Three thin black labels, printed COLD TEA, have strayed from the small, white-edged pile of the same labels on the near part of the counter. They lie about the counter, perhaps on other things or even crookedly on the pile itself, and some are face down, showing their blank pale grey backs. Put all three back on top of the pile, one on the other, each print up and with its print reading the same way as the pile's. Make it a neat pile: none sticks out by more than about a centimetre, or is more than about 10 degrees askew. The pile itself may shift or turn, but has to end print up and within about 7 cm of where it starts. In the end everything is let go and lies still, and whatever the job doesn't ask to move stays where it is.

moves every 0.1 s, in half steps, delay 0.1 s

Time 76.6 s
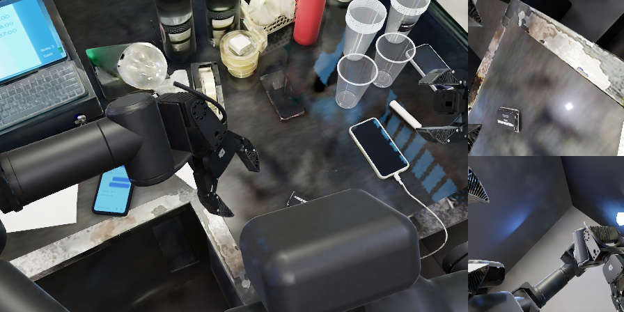C562 R568651347411462473499560420068e646658293 L503712338545586476549499587100e412640298

L488496498
L490496498
L496498499
hold
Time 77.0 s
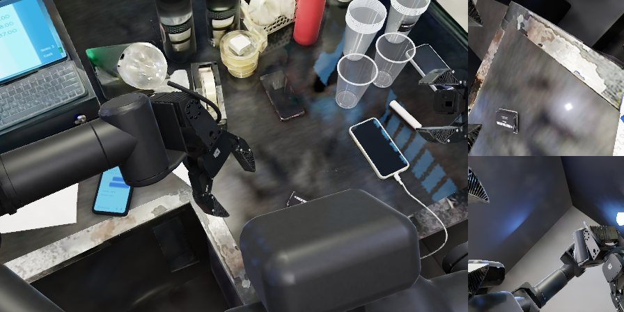C562 R568651347411462473499560420068e646658293 L501711338545586476548499587100e411640297

hold
hold
hold
hold
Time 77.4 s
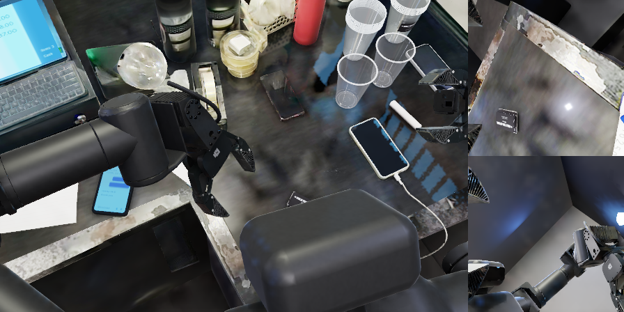C562 R568651347411462473499560420068e646658293 L501711338545586476549499587100e411640297

hold
hold
hold
hold
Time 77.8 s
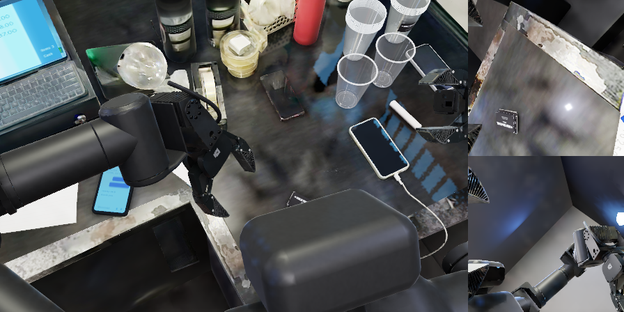C562 R568651347411462473499560420068e646658293 L501711337545586476549500587100e411640297

hold
hold
hold
hold
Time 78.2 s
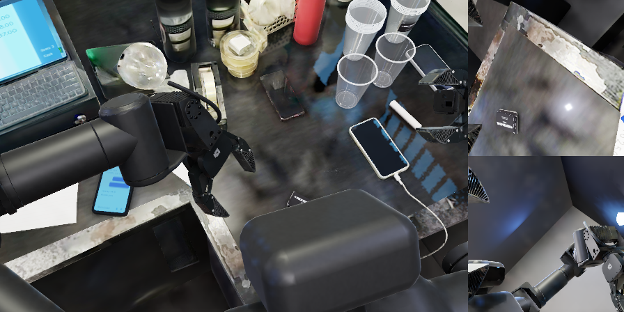C562 R568651347411462473499560420068e646658293 L501711337544586476549500587100e411640297

done
